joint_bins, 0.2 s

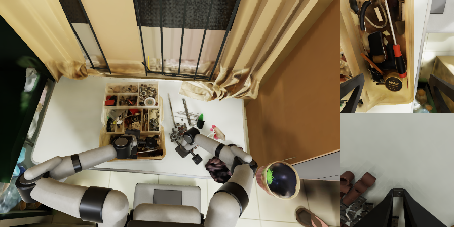R joints -42 27 -73 -84 -111 -63 -19, 348 -82 12, -1 -1 -100, -71 70 0, 13. L joints -55 72 -75 -140 -7 58 -57, 307 180 204, 1 0 -100, -100 0 -1, 89. Camera 63 1 1220, 39 1 -92, 6 -100 1

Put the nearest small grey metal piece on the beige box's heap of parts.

128 128 128 128 128 128 128 24 128 128 128 128 128 128 128 253
